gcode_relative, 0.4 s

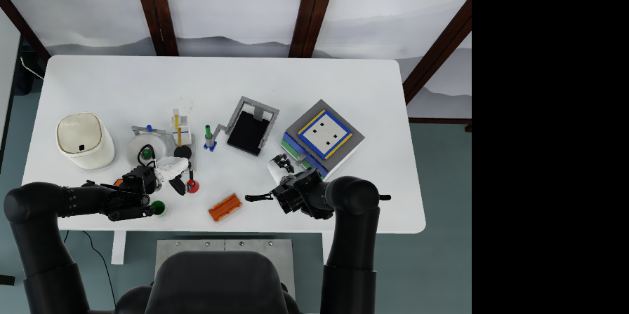R 449 -250 58, 25 -75 -61, 22 66 -72, 57, tips -55 116 179, -60 191 193, -61 125 142, -81 131 131, -100 135 121. L 396 76 79, -19 -63 -76, 98 -13 -14, 14, tips 44 115 193, 51 159 205, 49 121 147, 71 121 140, 92 120 134. Camera 59 -41 1165, 36 -1 -93, 0 -100 1

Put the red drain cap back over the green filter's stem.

T1 G91 G1 X0.0 Y0.0 Z0.0 A0.0 B0.0 C0.0 S61.3
T2 G91 G1 X-0.1 Y-0.4 Z1.1 A0.0 B0.0 C0.0 S0.0
